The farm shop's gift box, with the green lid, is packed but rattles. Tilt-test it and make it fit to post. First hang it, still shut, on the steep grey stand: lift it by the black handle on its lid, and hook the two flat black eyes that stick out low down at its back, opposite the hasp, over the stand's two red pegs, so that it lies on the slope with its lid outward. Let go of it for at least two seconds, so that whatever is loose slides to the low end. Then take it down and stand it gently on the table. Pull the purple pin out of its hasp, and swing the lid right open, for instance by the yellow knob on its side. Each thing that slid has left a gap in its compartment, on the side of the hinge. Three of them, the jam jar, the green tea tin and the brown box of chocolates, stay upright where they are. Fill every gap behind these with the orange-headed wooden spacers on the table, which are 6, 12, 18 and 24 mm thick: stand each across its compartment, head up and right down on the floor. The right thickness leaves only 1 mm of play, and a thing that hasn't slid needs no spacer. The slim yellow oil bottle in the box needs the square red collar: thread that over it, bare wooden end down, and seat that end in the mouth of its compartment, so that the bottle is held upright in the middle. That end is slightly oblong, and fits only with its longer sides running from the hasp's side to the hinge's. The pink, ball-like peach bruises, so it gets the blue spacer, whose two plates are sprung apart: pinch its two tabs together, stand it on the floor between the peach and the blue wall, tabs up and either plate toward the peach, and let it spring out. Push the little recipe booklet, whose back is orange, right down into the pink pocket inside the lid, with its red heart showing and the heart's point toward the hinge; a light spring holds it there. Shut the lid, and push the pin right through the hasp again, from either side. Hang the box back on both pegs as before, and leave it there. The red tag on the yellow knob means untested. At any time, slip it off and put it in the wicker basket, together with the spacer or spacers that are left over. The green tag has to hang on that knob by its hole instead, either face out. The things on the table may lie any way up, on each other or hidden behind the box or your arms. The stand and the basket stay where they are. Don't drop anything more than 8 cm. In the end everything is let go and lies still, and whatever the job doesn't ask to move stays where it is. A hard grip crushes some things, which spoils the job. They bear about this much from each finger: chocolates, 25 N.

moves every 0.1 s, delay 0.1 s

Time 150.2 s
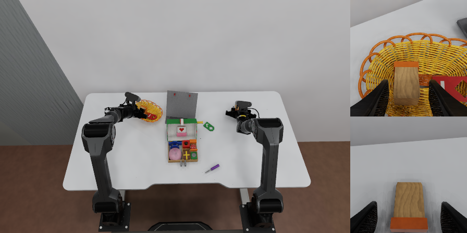C558 R593751422512550586599500486057 L454741414531570564590501455042

R502508513
R503509515
R503510513
R502509510
R500508507
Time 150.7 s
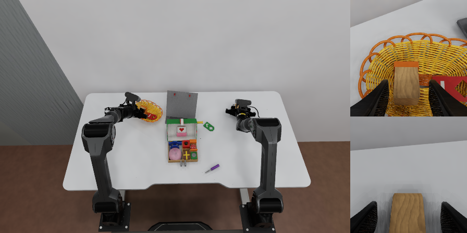C558 R594753427513548587599501485057 L454741414531570564590501455042

R499505503
R499504501
R499503499
R500503499
R500503499
